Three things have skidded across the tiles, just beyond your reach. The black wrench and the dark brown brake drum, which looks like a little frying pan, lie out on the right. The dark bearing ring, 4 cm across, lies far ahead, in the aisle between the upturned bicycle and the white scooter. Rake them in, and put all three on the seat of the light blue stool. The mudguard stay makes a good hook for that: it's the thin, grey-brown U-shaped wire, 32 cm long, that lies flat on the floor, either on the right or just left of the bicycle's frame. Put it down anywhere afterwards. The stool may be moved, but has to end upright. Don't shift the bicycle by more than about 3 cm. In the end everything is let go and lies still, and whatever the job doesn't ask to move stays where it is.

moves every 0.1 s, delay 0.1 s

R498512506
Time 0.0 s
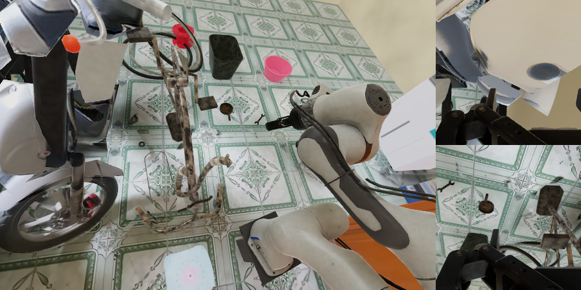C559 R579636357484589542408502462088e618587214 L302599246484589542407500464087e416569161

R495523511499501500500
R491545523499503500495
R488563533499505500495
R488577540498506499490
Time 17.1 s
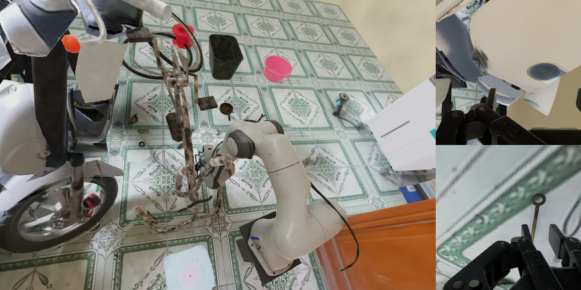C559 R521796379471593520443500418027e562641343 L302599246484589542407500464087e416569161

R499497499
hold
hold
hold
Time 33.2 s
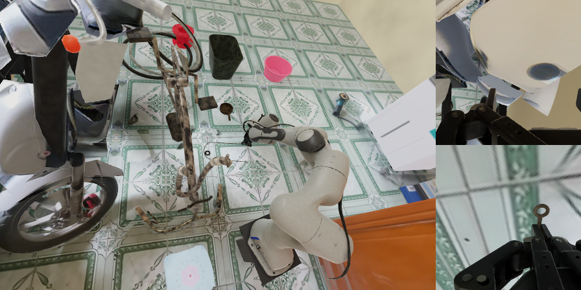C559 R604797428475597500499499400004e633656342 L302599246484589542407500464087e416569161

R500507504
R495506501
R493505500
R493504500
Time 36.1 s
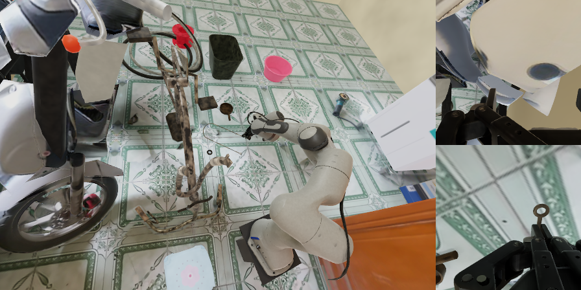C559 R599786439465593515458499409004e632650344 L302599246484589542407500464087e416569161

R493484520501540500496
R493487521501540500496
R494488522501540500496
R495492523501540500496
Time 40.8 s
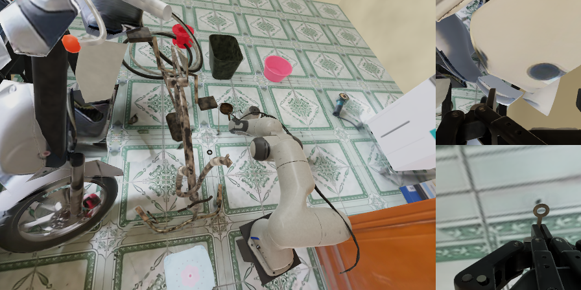C559 R593797457497597525400497500004e594665348 L302599246484589542407500464087e416569161

R498502489
R499502478
R500501468
R501498459
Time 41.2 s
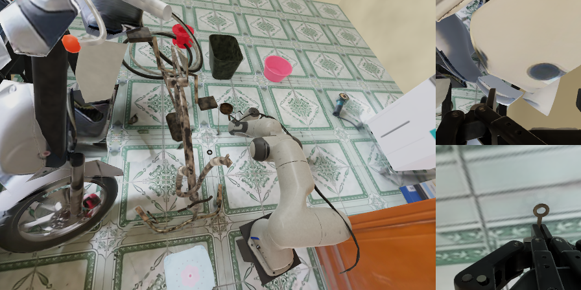C559 R593799454498597526400498500004e593664348 L302599246484589542407500464087e416569161

R501495454498500499496
R502492449
R503491446497499499496
R504490442498498499496
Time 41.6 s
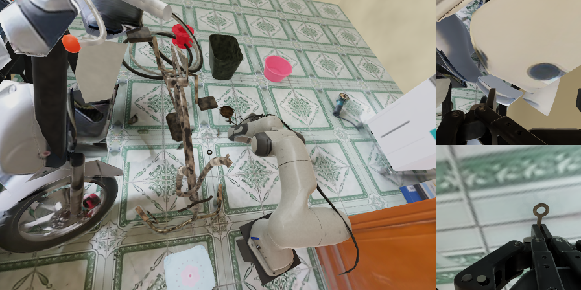C559 R593800444499597525400498501004e593656350 L302599246484589542407500464087e416569161

R506490439
R508489436
R510489434498498499496
R511488432498497499496
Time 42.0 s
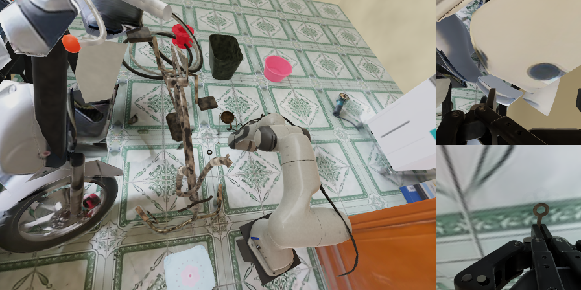C559 R594800428499597524400499500004e594648351 L302599246484589542407500464087e416569161

R512487430498497499496
R513487427498497500496
R515486425499497499496
R515486429499497499496
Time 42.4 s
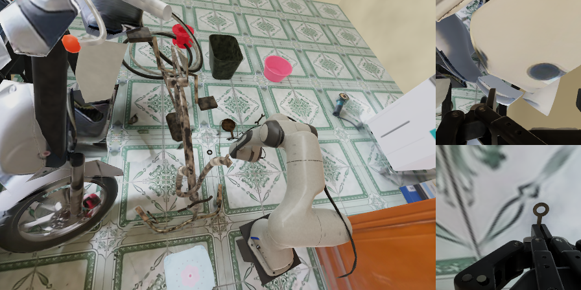C559 R596801409498597522400498499004e597642351 L302599246484589542407500464087e416569161

R515486434499497499496
R512486447499497499496
R511486459
R509487475
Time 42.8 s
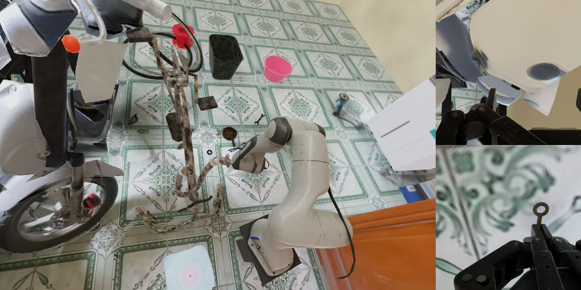C559 R598800392497598520400498497004e602638351 L302599246484589542407500464087e416569161

R508488487
R508489495
R508489498502498498496
R508490499502499498496
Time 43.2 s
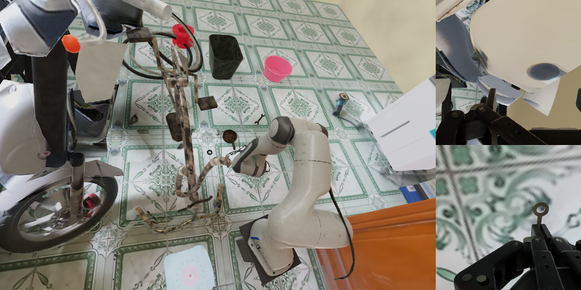C559 R598799389497598520400498497004e603637351 L302599246484589542407500464087e416569161

R508492499
R506494499
R505497499
R503499500
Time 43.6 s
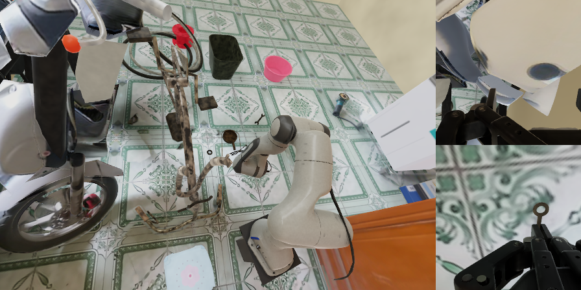C559 R600797389498598521400499496004e604635351 L302599246484589542407500464087e416569161

R502501500
R501502500
R501502500
hold
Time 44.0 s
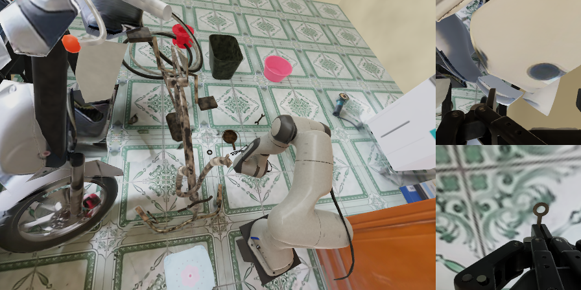C559 R600797389498598521400499496004e604635351 L302599246484589542407500464087e416569161

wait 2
R499502501
R499502501
R499502501
hold
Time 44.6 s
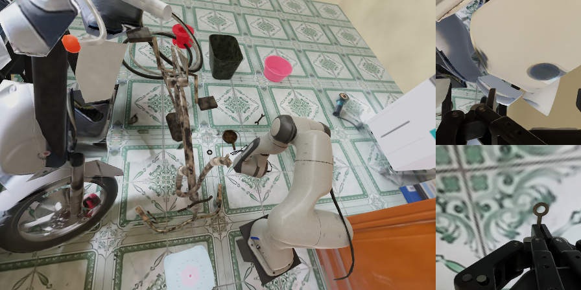C559 R600797389498598521400499496004e604635351 L302599246484589542407500464087e416569161

hold
R501502501
R501502501
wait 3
R500497502501500500496
R500493503502500501496
R500486505503500501496
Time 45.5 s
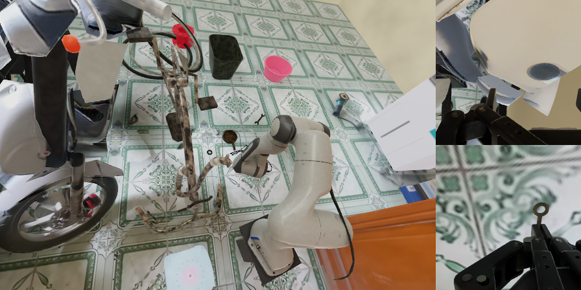C559 R601797389499598522400500496004e603635351 L302599246484589542407500464087e416569161

R500481507505499501496
R502477512506499501496
R503473517507498502496
R508472532507496502496
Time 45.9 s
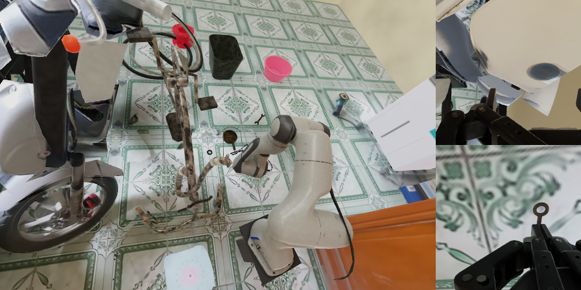C559 R602794393500596528400501496004e604634351 L302599246484589542407500464087e416569161

R512472545508495503496
R523474563508495503496
R532477574507495503496
R544484576504498503496
